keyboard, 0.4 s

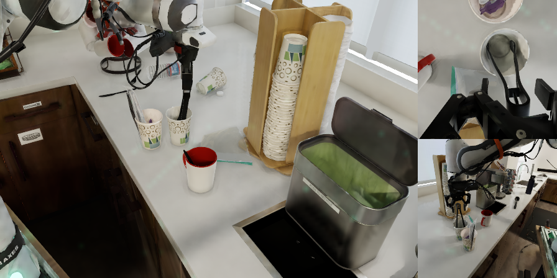R -61 555 977, -3 100 -1, -5 0 100, 60. Camera 749, 1 61 80, 100 -1 0

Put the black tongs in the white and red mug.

> x40
